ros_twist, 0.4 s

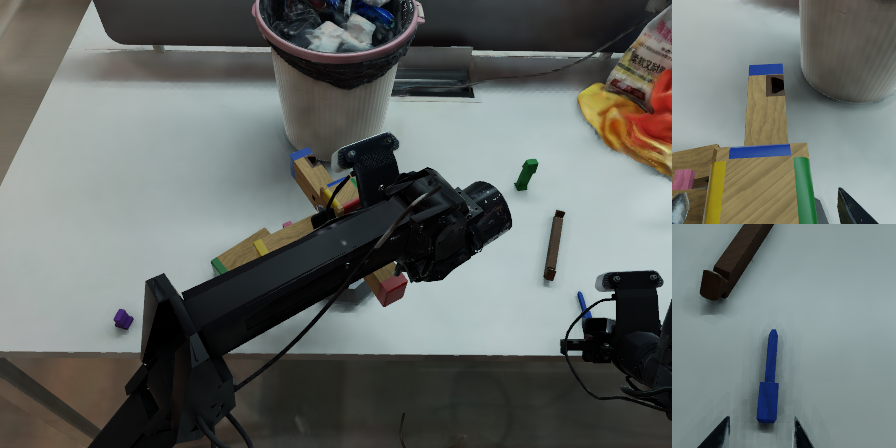R 339 -360 30, 70 5 -71, 7 -100 0, 29. L 414 10 190, 73 47 -49, 55 -84 1, 72. Camera -2 12 716, 58 2 -81, 6 -100 2

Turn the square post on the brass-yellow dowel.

right_twist: {linear: {x: 0.015, y: 0.001, z: -0.026}, angular: {x: 0.00, y: 0.00, z: 0.00}}
right_gripper: {position: 0.028}
left_twist: {linear: {x: 0.005, y: 0.004, z: -0.005}, angular: {x: 0.00, y: 0.00, z: 0.00}}
left_gripper: {position: 0.072}
